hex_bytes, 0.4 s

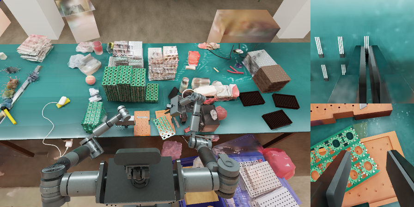R 113 1165 672, -60 80 6, 9 0 100, 28. L -218 1297 593, 0 100 1, 100 0 3, 3. Camera 1309, 2 84 54, 100 -2 0

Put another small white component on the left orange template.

800800800800800800A7080F80D723800800800FCE
